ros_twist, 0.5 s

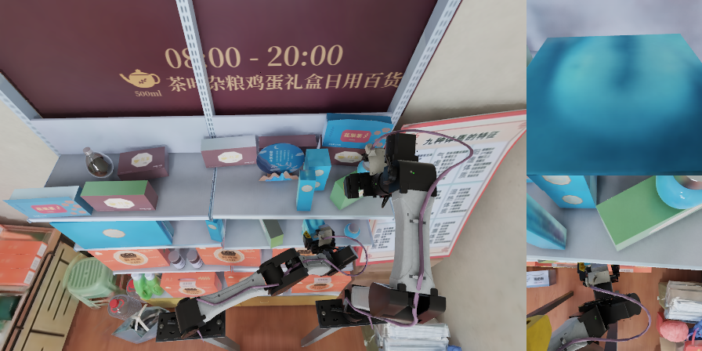R 273 -295 565, 45 0 -89, 1 -100 0, 94. L 335 -216 121, 95 18 -26, 18 -98 -3, 69. Camera -124 15 1244, 56 -2 -83, -7 -100 -2

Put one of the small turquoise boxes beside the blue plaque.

right_twist: {linear: {x: 0.000, y: 0.000, z: 0.000}, angular: {x: 0.00, y: 0.00, z: 0.00}}
right_gripper: {position: 0.094}
left_twist: {linear: {x: 0.001, y: 0.002, z: -0.002}, angular: {x: 0.01, y: 0.02, z: 0.01}}
left_gripper: {position: 0.054}
